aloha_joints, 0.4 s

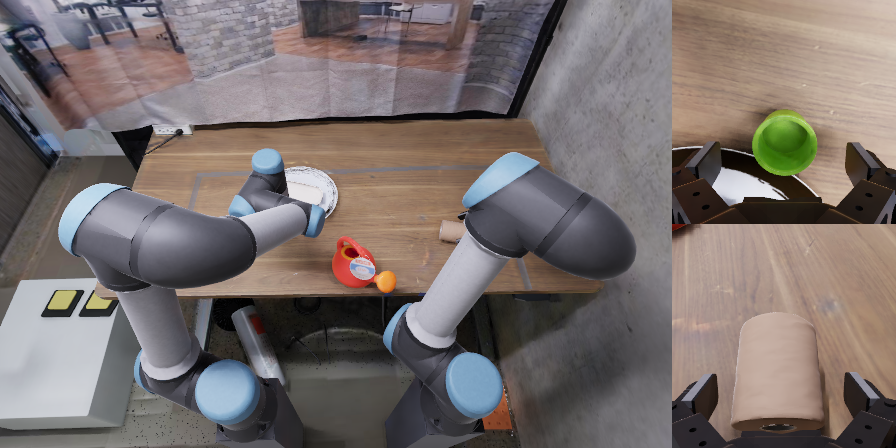R joints -228 -70 118 -110 -54 -133, 479 -358 49, 18 68 -71, 97 -24 1, 85. L joints -203 -75 120 -134 -90 148, 501 185 53, 0 -1 -100, -17 99 -1, 85. Camera -173 30 1054, 56 -1 -83, -2 -100 -1
[-3.538, -1.317, 2.090, -2.347, -1.575, 2.575, 1.00, -3.971, -1.216, 2.054, -1.912, -0.941, -2.325, 1.00]

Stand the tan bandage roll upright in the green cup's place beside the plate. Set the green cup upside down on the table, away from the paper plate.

[-3.538, -1.294, 2.102, -2.377, -1.576, 2.575, 1.00, -3.953, -1.199, 2.074, -1.951, -0.932, -2.308, 1.00]
